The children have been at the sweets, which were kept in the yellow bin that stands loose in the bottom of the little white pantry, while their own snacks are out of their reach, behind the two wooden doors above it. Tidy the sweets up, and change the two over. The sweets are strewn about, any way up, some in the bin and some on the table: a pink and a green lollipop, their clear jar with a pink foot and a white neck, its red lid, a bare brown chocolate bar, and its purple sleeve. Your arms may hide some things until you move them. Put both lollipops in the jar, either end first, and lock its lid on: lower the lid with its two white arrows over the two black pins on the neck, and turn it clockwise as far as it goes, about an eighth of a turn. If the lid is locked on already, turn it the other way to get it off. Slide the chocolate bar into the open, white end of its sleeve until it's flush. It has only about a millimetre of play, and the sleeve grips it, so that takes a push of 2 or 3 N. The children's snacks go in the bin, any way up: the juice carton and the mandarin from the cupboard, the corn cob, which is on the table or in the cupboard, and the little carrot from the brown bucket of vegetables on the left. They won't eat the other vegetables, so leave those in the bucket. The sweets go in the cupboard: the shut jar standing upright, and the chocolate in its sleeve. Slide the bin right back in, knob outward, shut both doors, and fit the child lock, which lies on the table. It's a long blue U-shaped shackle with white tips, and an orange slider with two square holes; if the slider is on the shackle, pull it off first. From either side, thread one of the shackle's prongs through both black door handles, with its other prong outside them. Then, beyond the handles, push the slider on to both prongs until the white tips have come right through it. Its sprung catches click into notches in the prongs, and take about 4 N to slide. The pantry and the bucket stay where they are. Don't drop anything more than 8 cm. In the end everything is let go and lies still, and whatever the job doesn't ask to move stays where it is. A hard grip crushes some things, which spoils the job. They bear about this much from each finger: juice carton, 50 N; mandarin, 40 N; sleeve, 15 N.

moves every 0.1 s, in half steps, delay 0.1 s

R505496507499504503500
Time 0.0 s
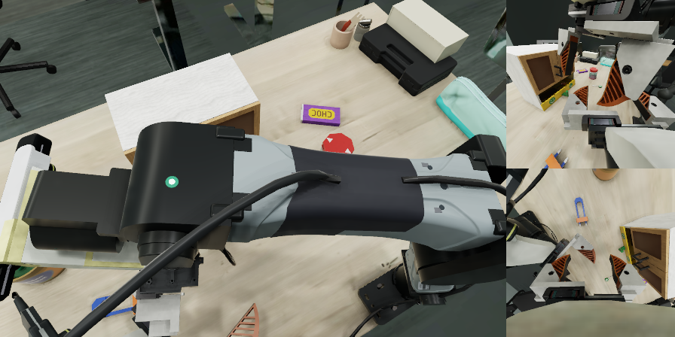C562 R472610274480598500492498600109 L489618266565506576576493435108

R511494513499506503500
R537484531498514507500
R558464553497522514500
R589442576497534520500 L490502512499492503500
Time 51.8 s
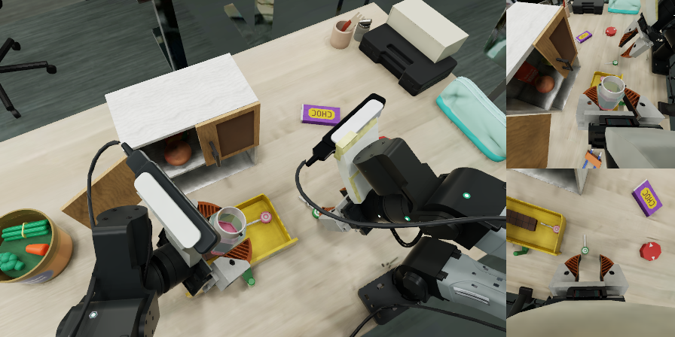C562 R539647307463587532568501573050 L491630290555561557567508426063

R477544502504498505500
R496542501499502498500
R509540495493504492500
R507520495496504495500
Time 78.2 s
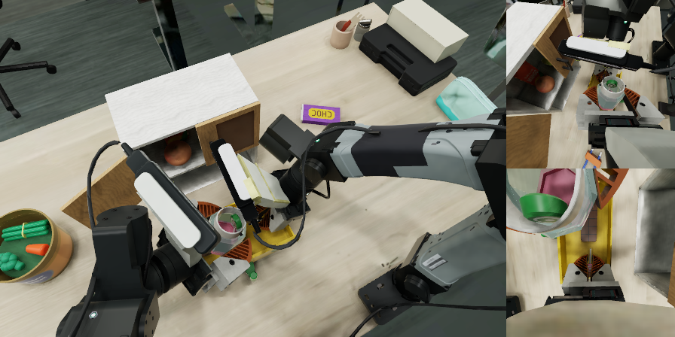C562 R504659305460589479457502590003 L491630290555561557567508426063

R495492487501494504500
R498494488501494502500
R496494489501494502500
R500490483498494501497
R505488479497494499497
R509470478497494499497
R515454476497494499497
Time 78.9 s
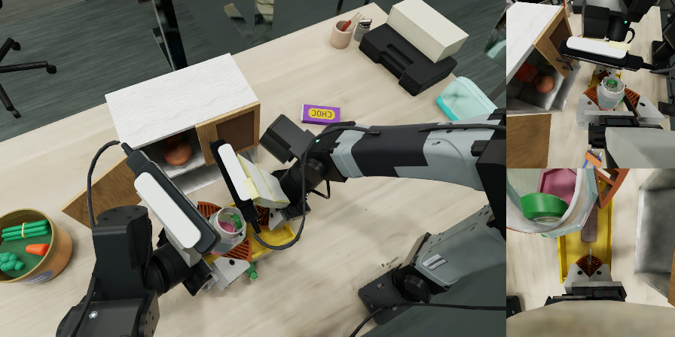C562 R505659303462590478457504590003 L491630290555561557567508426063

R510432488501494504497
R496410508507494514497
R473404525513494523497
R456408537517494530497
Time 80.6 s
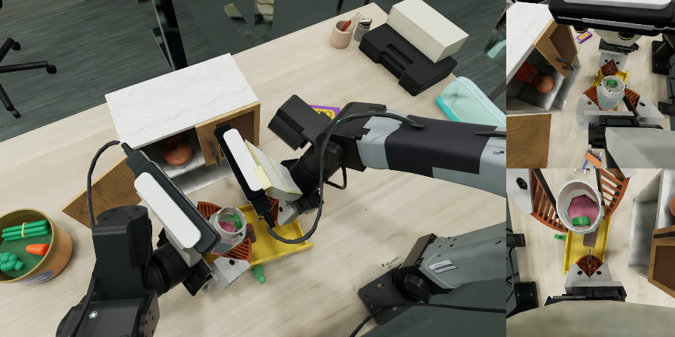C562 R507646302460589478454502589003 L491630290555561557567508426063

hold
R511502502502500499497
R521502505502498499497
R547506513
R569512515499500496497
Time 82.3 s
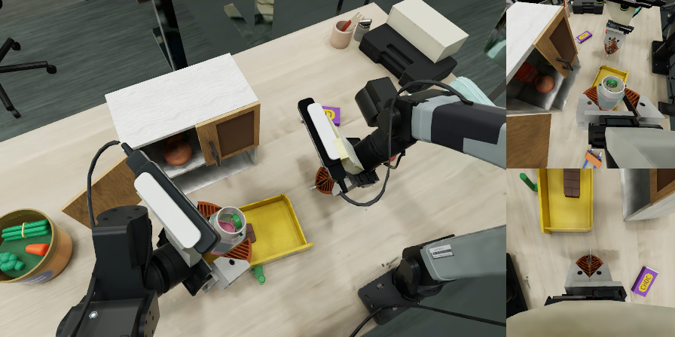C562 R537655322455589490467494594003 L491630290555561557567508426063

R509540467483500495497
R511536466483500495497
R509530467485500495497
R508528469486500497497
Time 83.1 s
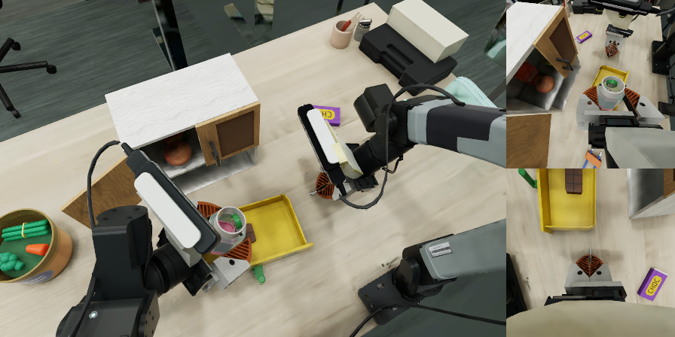C562 R538659319456589486467499595003 L491630290555561557567508426063

R503510486495500498497
R502504495
hold
hold
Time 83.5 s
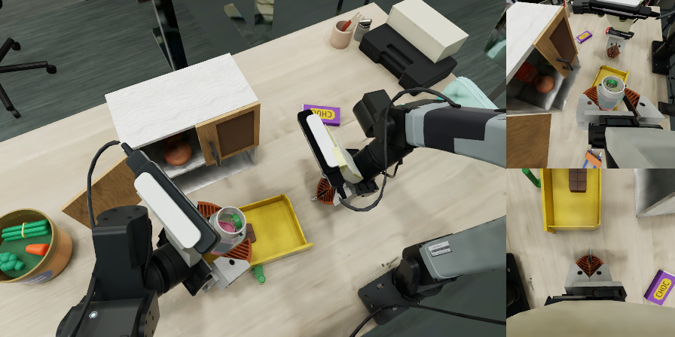C562 R538660318457589484467501595003 L491630290555561557567508426063

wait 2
R501502497499500498540
R501502497499500498540
R502502499499500498531
R502500499499500498508
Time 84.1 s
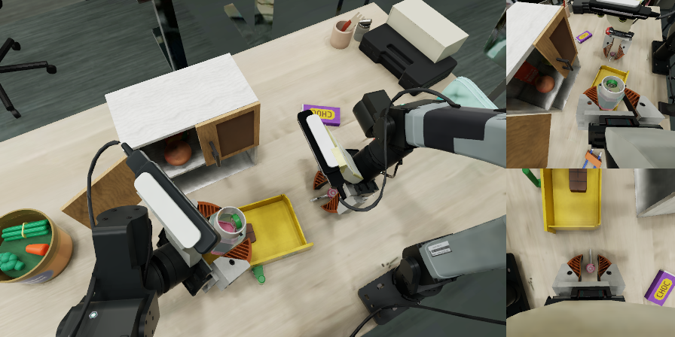C562 R538660318457589484467501595045 L491630290555561557567508426063

hold
hold
hold
hold
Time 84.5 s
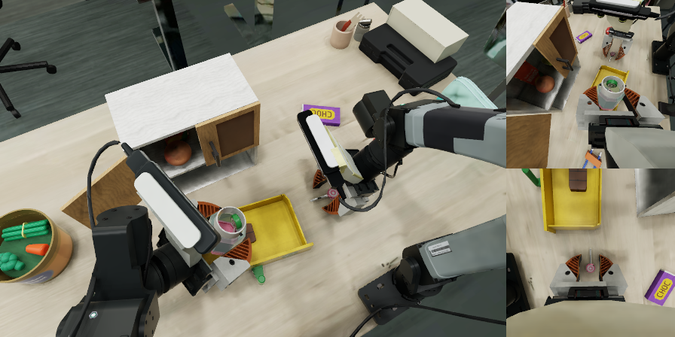C562 R538660318457589484467501595048 L491630290555561557567508426063

R502494499498500501500
R504486494498498501500
R512478498499496503500
R518468508503494503500
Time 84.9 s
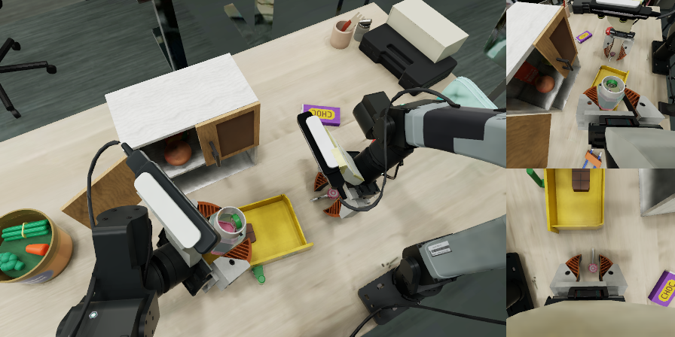C562 R540660315459589480467506594048 L491630290555561557567508426063

R527464528509494507500
R531464544516494509500
R525472546515496507500
R517480541515498505500
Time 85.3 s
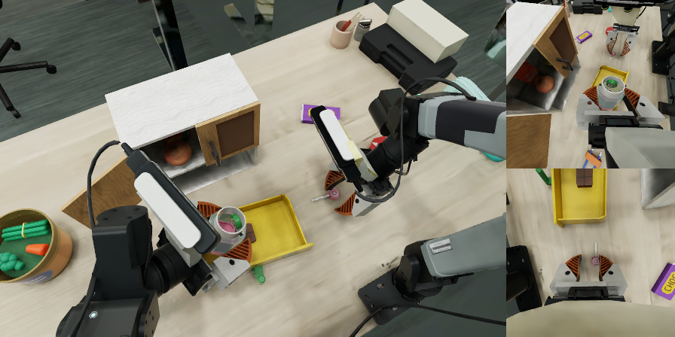C562 R546656317458588480468506595048 L491630290555561557567508426063

R507486531510498505500
R502488523508498504500
R498488518508498504500
R498488518508498504500
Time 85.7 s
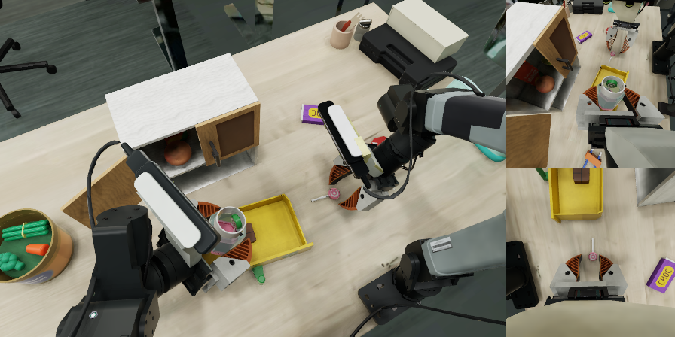C562 R547656319457588482468504595048 L491630290555561557567508426063

R498488518508498504500
R498488518505498502500
R497490514
R497492510
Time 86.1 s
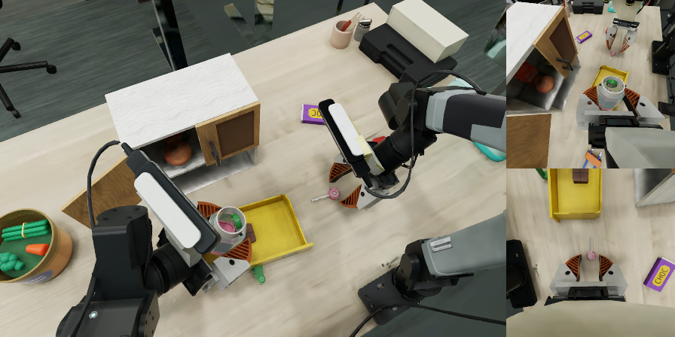C562 R547655321457589484467501594048 L491630290555561557567508426063

hold
hold
hold
hold
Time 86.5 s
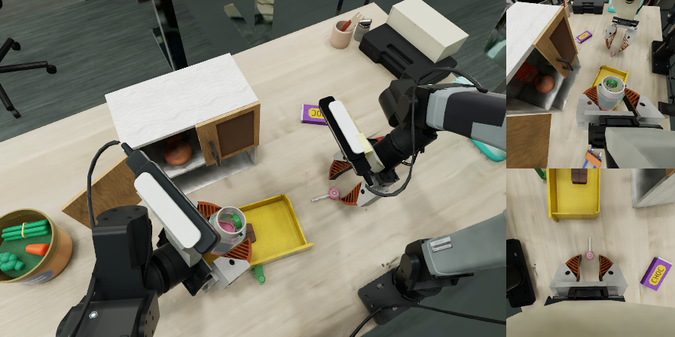C562 R546655321456588483467501594048 L491630290555561557567508426063

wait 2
R498504501
R498506501503500501500
R497508499
R496510495
R497510492
R500508487
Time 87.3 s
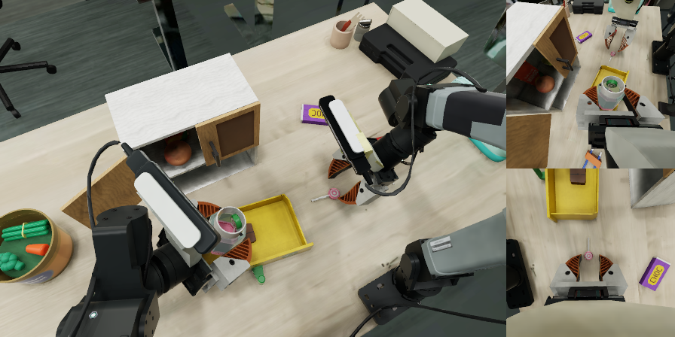C562 R546655322456588485467500594048 L491630290555561557567508426063

R499508485
R499508485
R500508487
R500504494
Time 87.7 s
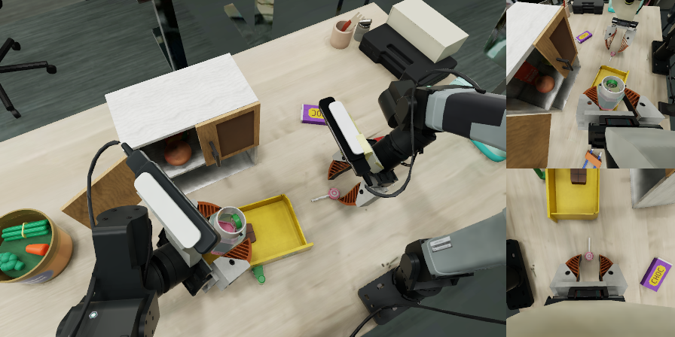C562 R546656321456588484467501594048 L491630290555561557567508426063

hold
hold
hold
R499502503
R498506505
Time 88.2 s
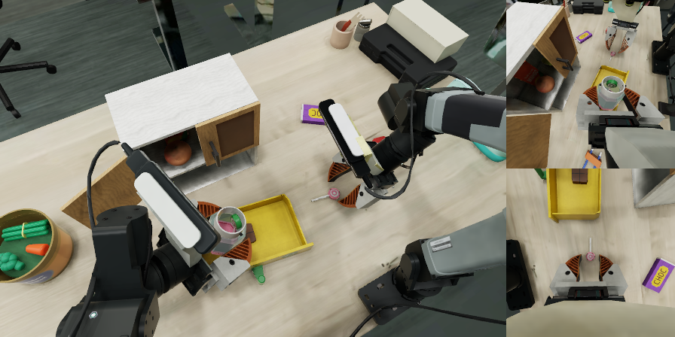C562 R546656321456588484467500594048 L491630290555561557567508426063

R494512502
R492518496
R492520490
R491520486493502498500
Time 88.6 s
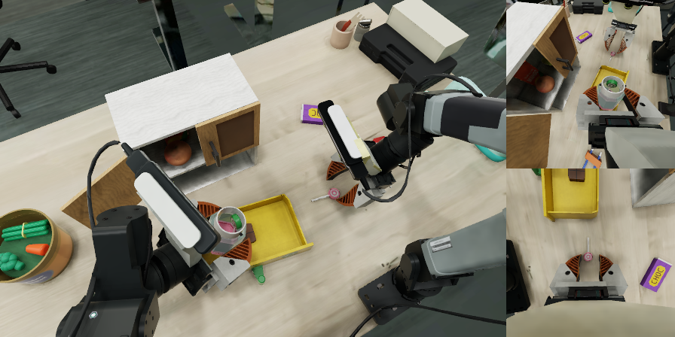C562 R546658322455588486467498594048 L491630290555561557567508426063

R493516486493502498500
R495514487491500499500
R498510490493500498500
R497508492494500500500
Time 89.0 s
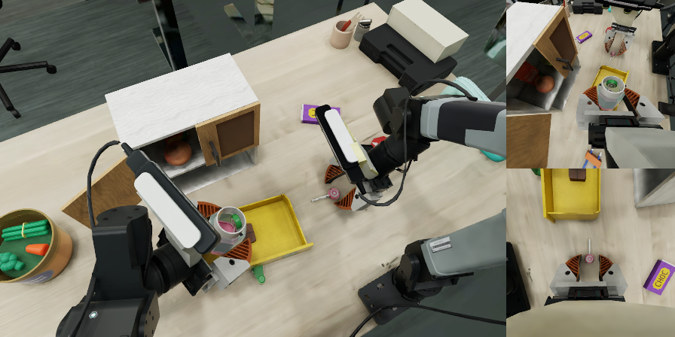C562 R545659321456588486468499595048 L491630290555561557567508426063

R497508492
R497508492
R498508494
R498506494
R499502496
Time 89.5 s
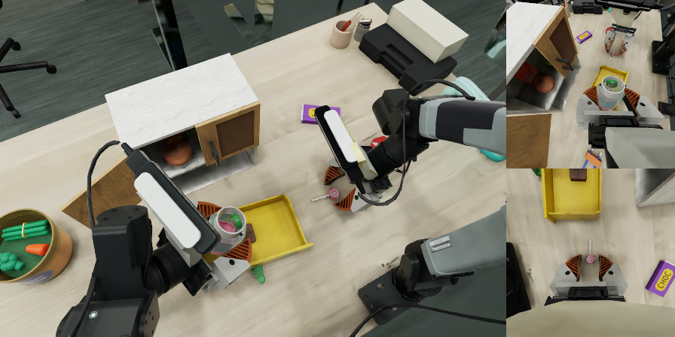C562 R545660320456588484468501595048 L491630290555561557567508426063

hold
hold
hold
R500500500499500498462
R500500500499500498462
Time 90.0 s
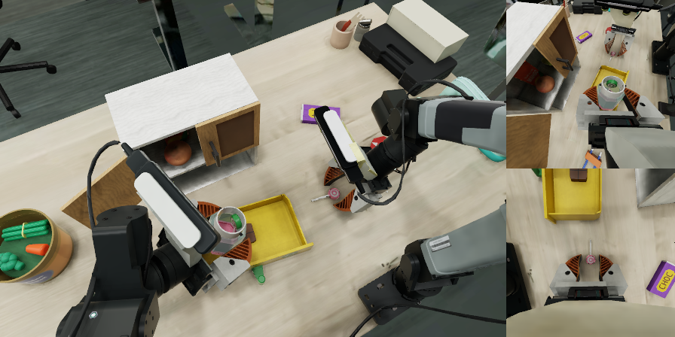C562 R545660320456588484467501595029 L491630290555561557567508426063

R501500502500500500481
R501500504502500499487
R501500504502500499487
R503500501502500499487
R503492497497500499490
R503486490
R504468492497500499490
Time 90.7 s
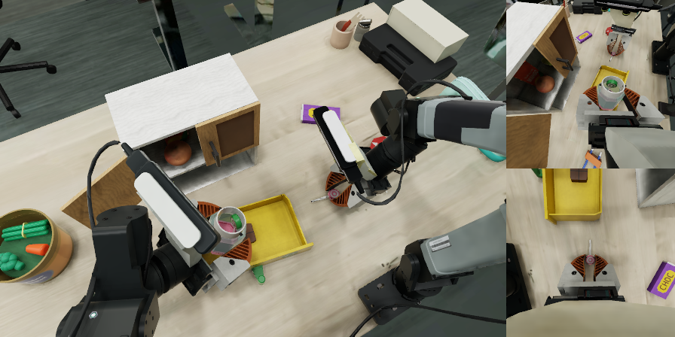C562 R545660318456588481468504595025 L491630290555561557567508426063

R502450499499500498490
R500434517509500501490
R498430535515500501490
R496442536518500502490
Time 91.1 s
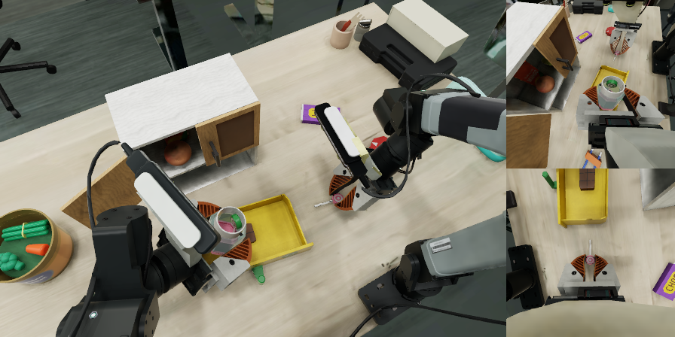C562 R545653316456587477468509594025 L491630290555561557567508426063

R496456536518500502490
R499470526515500501490
R499476522511500500490
R501478519511500500490
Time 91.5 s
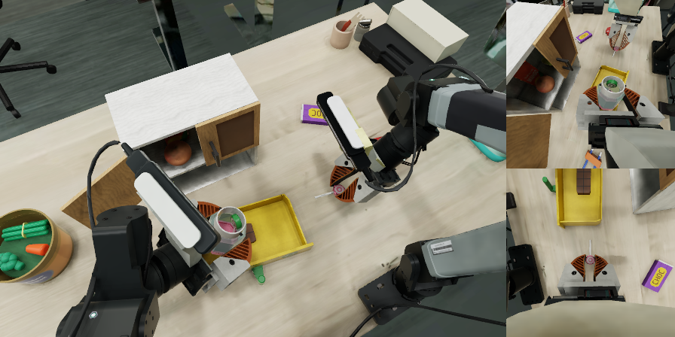C562 R545650318456588480468505594025 L491630290555561557567508426063

R500480517511500500490
R500480517511500500490
R500480517511500500490
R499484515509500501490
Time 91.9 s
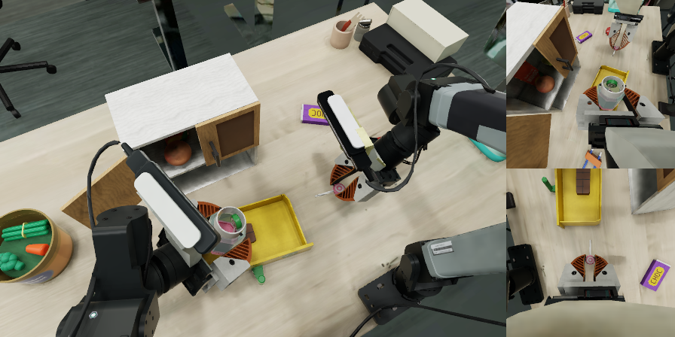C562 R544648319456588483467502595025 L491630290555561557567508426063

R501492508
R501498504
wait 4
R492492490484518497490
R484484480468534495490
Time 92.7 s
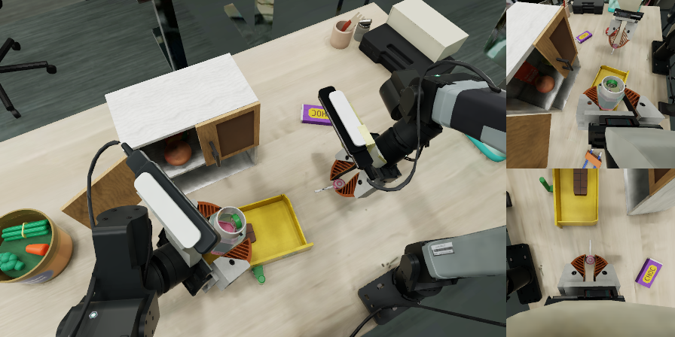C562 R544647319456588482471505596025 L491630290555561557567508426063

R466464472447562488490
R448450468431584485490
R430438466420600480490
R421432465411612479490
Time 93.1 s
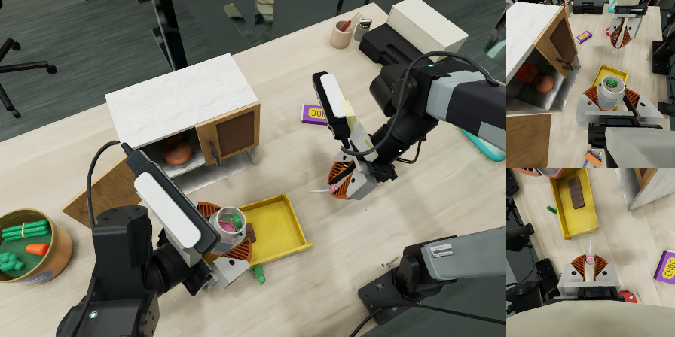C562 R538639314456585470507536593025 L491630290555561557567508426063

R416426462406614477490
R416422462403614474490
R414420463401612472490
R414420463398608471490
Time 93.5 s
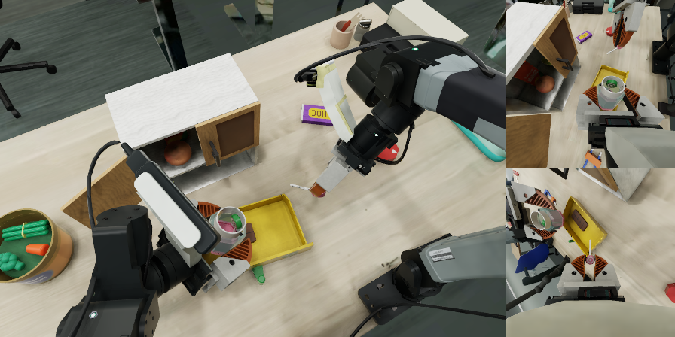C562 R526627308447576461554565554025 L491630290555561557567508426063

R417420460392604467490
R419418459390600466490
R419418464386596463490
R421420465384592461490
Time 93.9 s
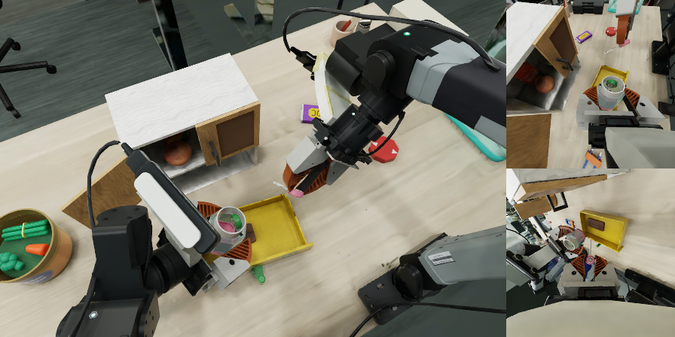C562 R517616301439565455574568497025 L491630290555561557567508426063

R424420468383584460490
R425420470383578460490
R428428477393566464490
R433438480404556469490
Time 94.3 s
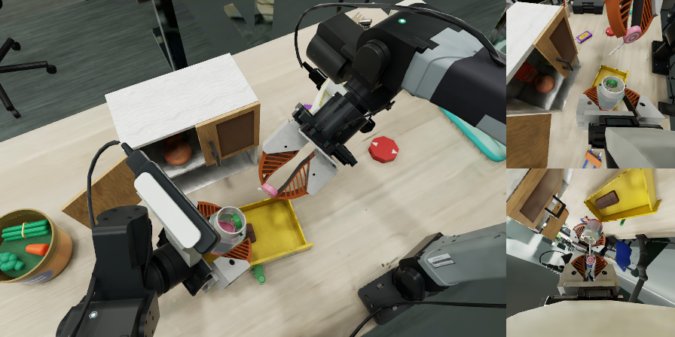C562 R506602296430552451570540441025 L491630290555561557567508426063

R446470481425540476490
R459496481444526482490
R480518480462512484490
R497534475474504486490
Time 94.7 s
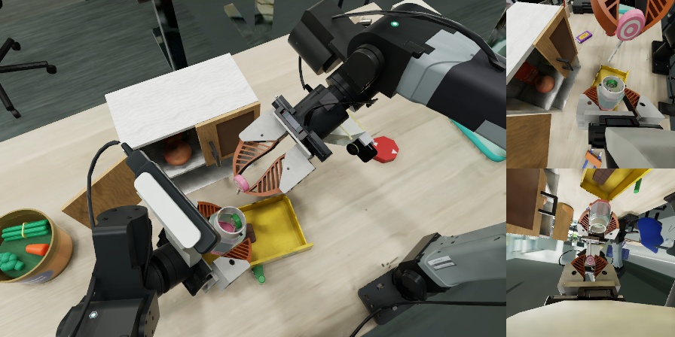C562 R498598294425544450561517423025 L491630290555561557567508426063

R501530480484500491490
R501524485489500493490
R500516489492500496490
R500516489492498496490
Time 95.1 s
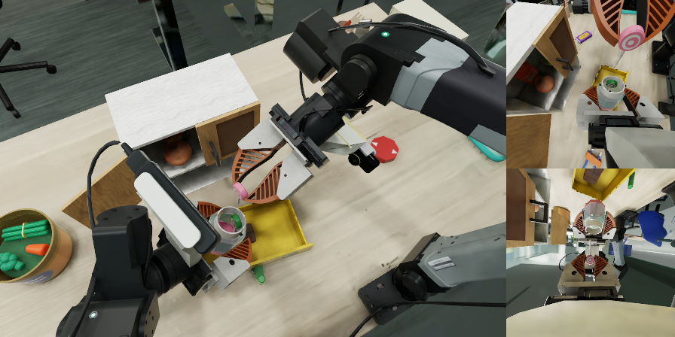C562 R498599293426544449561513422025 L491630290555561557567508426063

R501514491493498498490
R501514491493498498490
R501512491495498498490
R498508494
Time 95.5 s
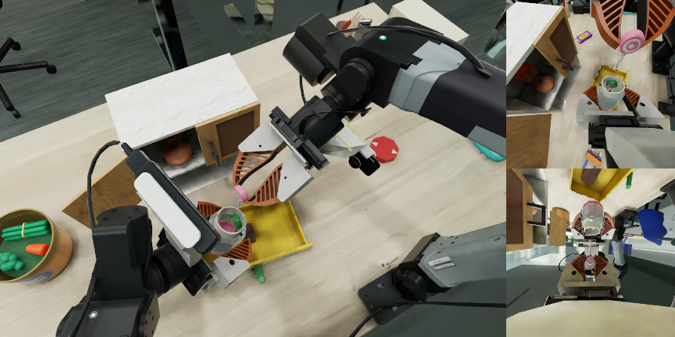C562 R498601292427544448562511422025 L491630290555561557567508426063

R497504499
hold
hold
hold
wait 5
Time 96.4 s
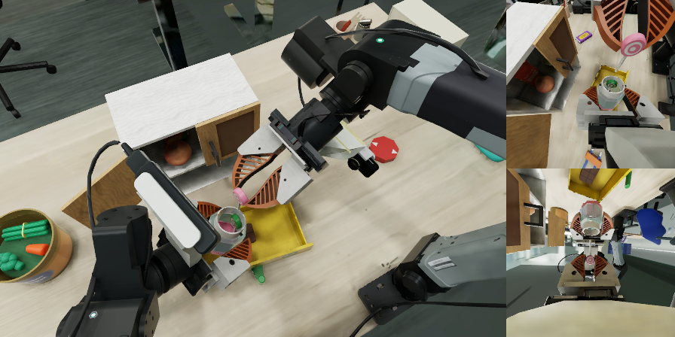C562 R498601292427543448562510422025 L491630290555561557567508426063

hold
hold
hold
R498502501497500503490
R496504501496498506490
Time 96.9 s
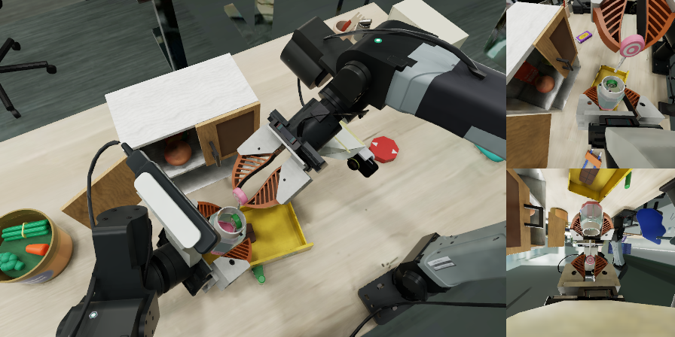C562 R498601292427543447562510422025 L491630290555561557567508426063

R490516502492498507490
R486526503493498509490
R483540500494498506490
R483546495494500502490
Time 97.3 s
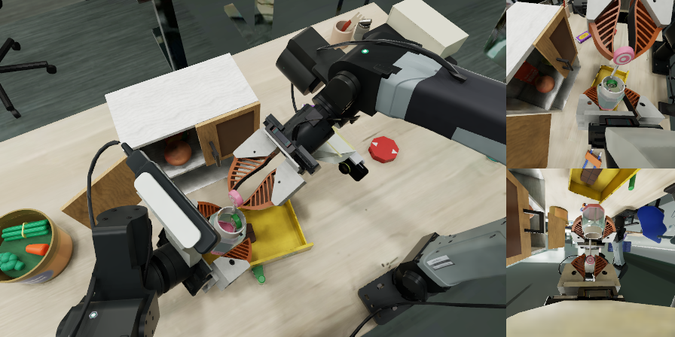C562 R496606293425539446562511422025 L491630290555561557567508426063

R487546488493500498490
R491544482492500495490
R496534482492500495490
R499528485494500494490
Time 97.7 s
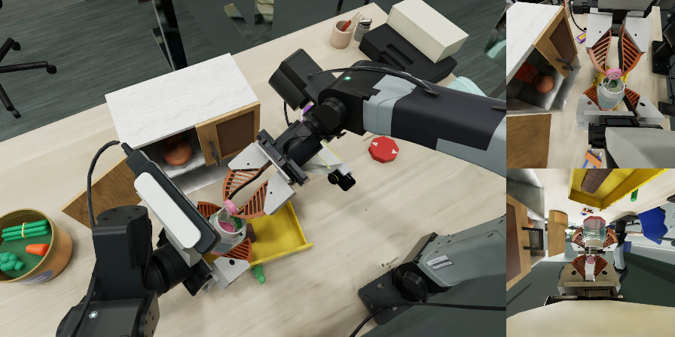C562 R494614291426538445562509422025 L491630290555561557567508426063

R500518489494500496490
R501512491
R500506494
R500502494
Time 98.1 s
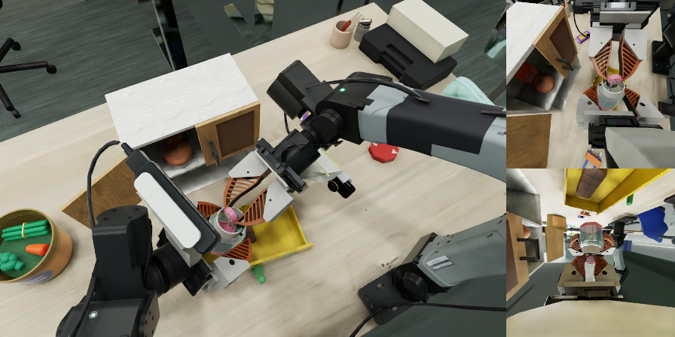C562 R494616290426538444562506422025 L491630290555561557567508426063

R499498496
R499498496
R499498496500498500519
R499498496500498500519
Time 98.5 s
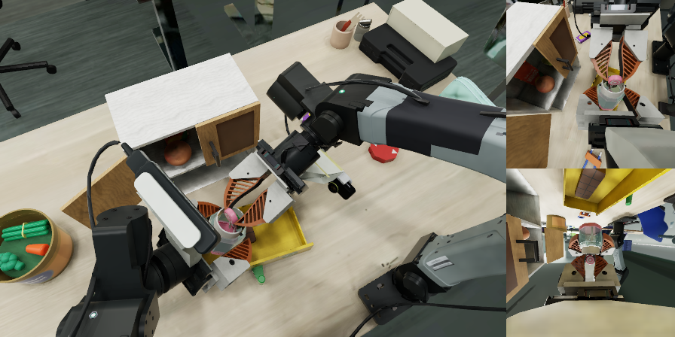C562 R494616289426538444562506422036 L491630290555561557567508426063

R499498498500498500514
hold
hold
R499496503
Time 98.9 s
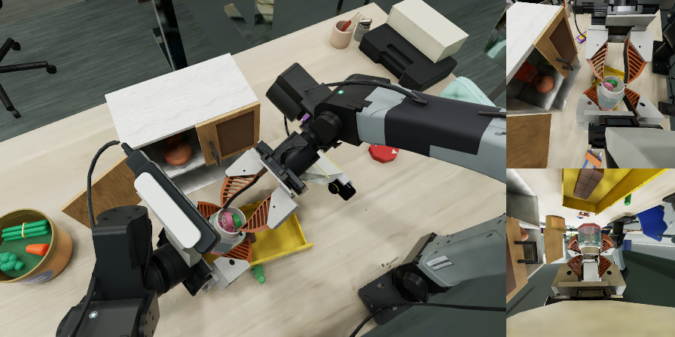C562 R494617289427538443562504422043 L491630290555561557567508426063

R504492501
R510488498502498499500
R518478504504496501500
R522466513510496503500
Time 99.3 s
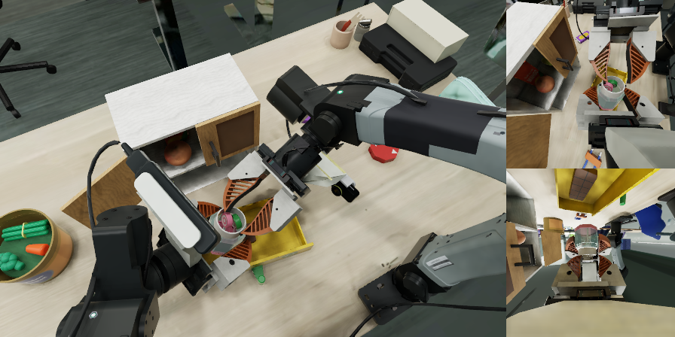C562 R497617287429539441564499423043 L491630290555561557567508426063

R535476532527492505500
R550492550542488504500
R577526572565478498508
R597552590583470495508
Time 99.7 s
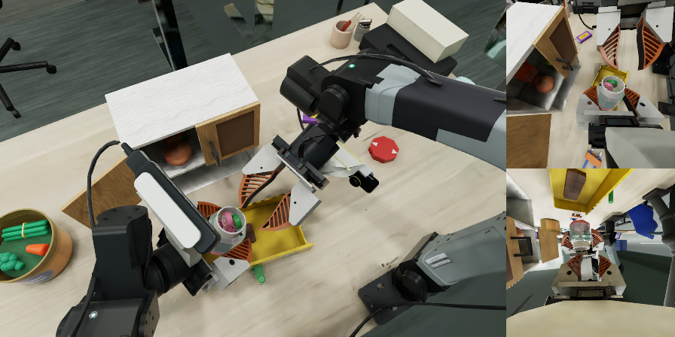C562 R507614292434549443568505427048 L491630290555561557567508426063

R615572605594460489510
R627580609594452485507
R637578612588446479509
R643574612582442474507
